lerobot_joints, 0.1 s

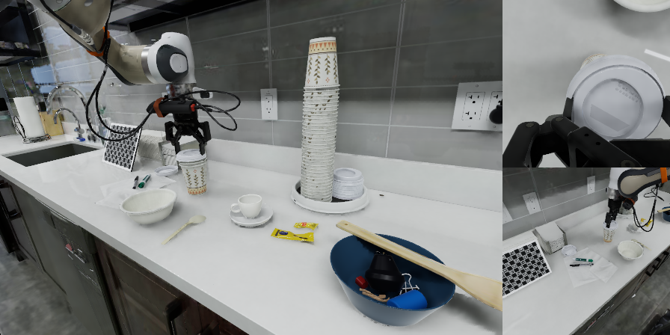R joints -21 29 34 -94 -17 118 -2, 667 82 142, -1 1 -100, -34 94 1, 84. Camera 146 -567 361, 75 58 -33, 59 -80 -6
{"j1.pos": -21.0, "j2.pos": 29.1, "j3.pos": 33.6, "j4.pos": -93.6, "j5.pos": -17.2, "j6.pos": 118.4, "j7.pos": -2.0, "grip.pos": 95}

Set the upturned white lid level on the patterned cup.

{"j1.pos": -20.7, "j2.pos": 29.8, "j3.pos": 33.3, "j4.pos": -93.0, "j5.pos": -17.8, "j6.pos": 118.4, "j7.pos": -2.5, "grip.pos": 84}
